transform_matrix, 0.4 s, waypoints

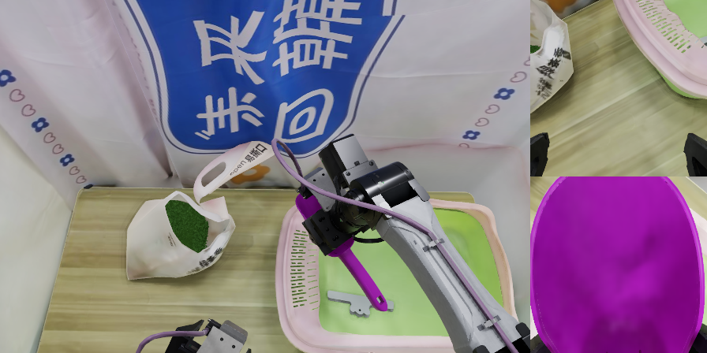R 340 -106 220, 12 18 -98, 64 -77 -7, 66. L 134 73 199, 69 -24 -68, -43 -89 -12, 89. Camera 71 -5 943, 45 3 -89, 6 -100 0
right matrix: 0.761 0.638 0.117 0.340 0.615 -0.767 0.184 -0.106 0.207 -0.068 -0.976 0.220; gripper: 0.066
left matrix: 0.577 -0.431 0.694 0.134 -0.377 -0.894 -0.242 0.073 0.725 -0.121 -0.678 0.199; gripper: 0.089

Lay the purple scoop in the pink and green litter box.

right matrix: 0.156 0.987 0.030 0.331 0.987 -0.157 0.045 -0.191 0.049 0.022 -0.999 0.129; gripper: 0.025
left matrix: 0.578 -0.431 0.693 0.135 -0.394 -0.891 -0.225 0.076 0.715 -0.142 -0.685 0.194
